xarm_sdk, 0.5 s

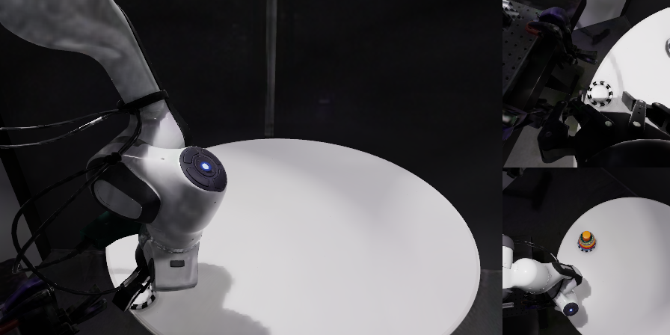R 340 -11 32, -18 47 -87, 93 36 0, 82. Camera 184 -485 537, 60 64 -48, 72 -69 -1
arm.set_servo_cartesian([339.7, -10.5, 31.7, 179.9, -30.0, 111.2])
arm.set_gripper_position(789)

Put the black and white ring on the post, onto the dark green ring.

arm.set_servo_cartesian([336.4, -5.2, 21.5, 180.0, -30.1, 111.1])
arm.set_gripper_position(794)
